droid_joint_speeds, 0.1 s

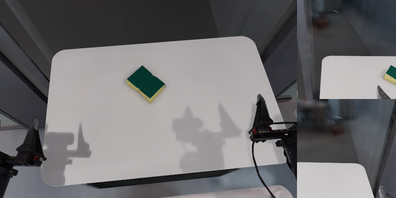R joints 8 3 2 -1 10 -3, 244 -300 209, 100 -5 -9, -4 -100 7, 87. L joints -1 0 0 -2 7 -7, 247 268 190, 98 -17 -12, -15 -98 15, 88. Camera 75 3 641, 42 -4 -91, -9 -100 0

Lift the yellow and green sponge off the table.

[0.37, 0.58, 0.12, 0.22, 0.29, -0.03, 0.00, 0.00, 0.00, 0.00, 0.00, 0.00, 0.00, 0.00]
